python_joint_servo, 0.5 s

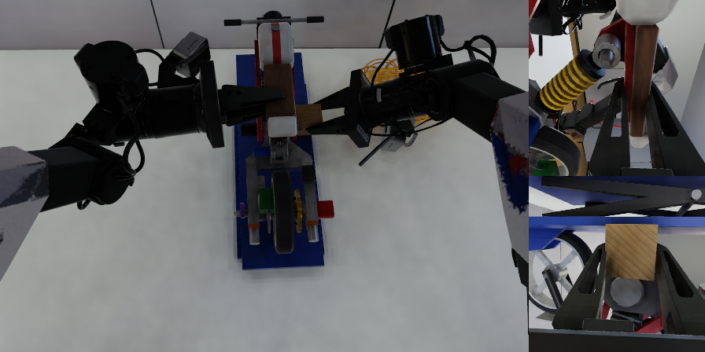R joints 18 135 -102 23 49 132, 444 -58 73, 12 82 -56, -99 14 0, 38. L joints -25 116 -64 -52 -55 -90, 369 8 220, 15 -99 0, 1 0 100, 16. Camera 37 12 684, 45 1 -89, 2 -100 0
right.servo_j([0.307, 2.365, -1.781, 0.398, 0.862, 2.301])
right.gripper.move(0.038)
left.servo_j([-0.439, 2.029, -1.109, -0.904, -0.968, -1.563])
left.gripper.move(0.016)

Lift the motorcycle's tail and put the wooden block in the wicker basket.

right.gripper.move(0.029)
left.servo_j([-0.433, 2.023, -1.154, -0.839, -0.971, -1.586])
left.gripper.move(0.000)
